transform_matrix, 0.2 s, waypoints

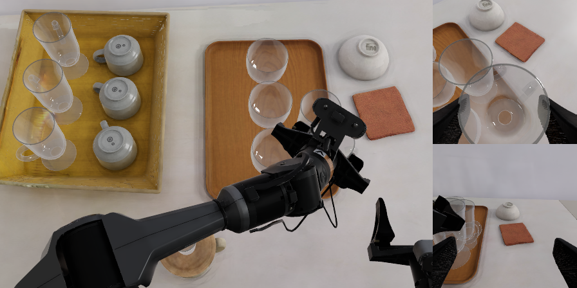R 187 -308 203, 98 -4 -21, -3 -100 3, 100. L 306 -199 165, 55 -43 -72, -62 -78 -1, 70. Camera 12 -9 863, 40 0 -92, -2 -100 -1
right matrix: 0.211 -0.031 0.977 0.187 0.028 -0.999 -0.038 -0.308 0.977 0.035 -0.210 0.203; gripper: 0.100
left matrix: 0.562 -0.622 0.546 0.306 -0.453 -0.783 -0.426 -0.199 0.693 -0.008 -0.721 0.165; gripper: 0.070

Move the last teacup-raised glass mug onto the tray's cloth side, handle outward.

left matrix: 0.559 -0.622 0.549 0.309 -0.449 -0.783 -0.431 -0.200 0.698 -0.005 -0.716 0.150; gripper: 0.052
